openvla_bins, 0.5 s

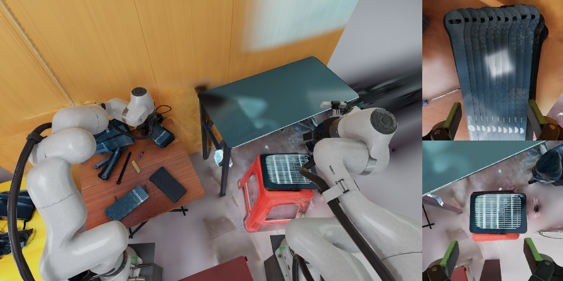R 415 -8 913, -4 12 99, 100 -3 4, 91. L -327 -49 1353, 0 51 86, 64 -66 40, 91. Camera 1140, -1 -57 -82

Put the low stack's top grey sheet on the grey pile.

128 128 128 128 128 128 255 126 132 131 127 128 125 255
